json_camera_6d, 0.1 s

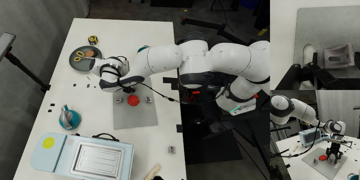R -13 -24 1047, 62 33 72, 9 87 -48, 68. Camera 930, 0 -48 -88
{"arm": {"position": [-0.013, -0.024, 1.047], "rotation": [0.783, -0.359, -0.508, 0.090, 0.874, -0.478], "gripper": 0.068}}

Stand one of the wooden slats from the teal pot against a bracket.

{"arm": {"position": [-0.011, -0.032, 1.029], "rotation": [0.782, -0.359, -0.509, 0.090, 0.874, -0.478], "gripper": 0.068}}
